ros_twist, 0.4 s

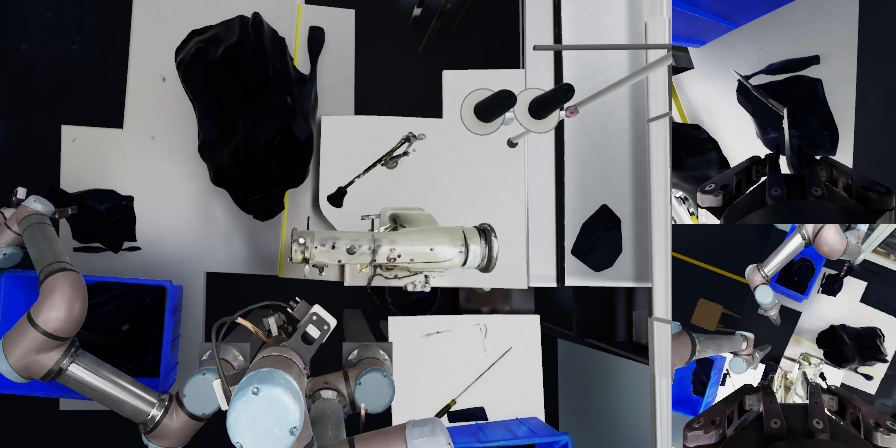R 230 -32 742, 0 0 -100, 94 34 0, 44. L 516 798 -18, 25 -47 -85, 14 88 -45, 30. Camera 406 -92 1485, 4 -2 -100, 0 -100 2

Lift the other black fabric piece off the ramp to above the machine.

right_twist: {linear: {x: 0.000, y: 0.000, z: 0.000}, angular: {x: 0.00, y: 0.00, z: 0.00}}
right_gripper: {position: 0.044}
left_twist: {linear: {x: -0.027, y: 0.050, z: 0.088}, angular: {x: -0.01, y: 0.00, z: 0.00}}
left_gripper: {position: 0.080}
